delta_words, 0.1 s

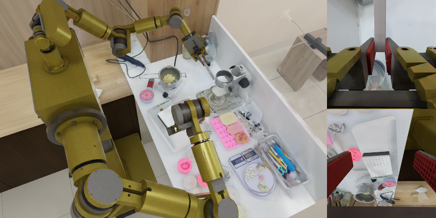R 79 960 510, -12 95 29, -93 0 -38, 82. L 241 1081 1019, 52 84 -16, -84 47 -28, 13. Camera 1178, 0 84 54, 100 0 0

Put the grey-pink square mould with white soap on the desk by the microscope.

R open 1 L down 11 near 1 tipaway 0 close 13
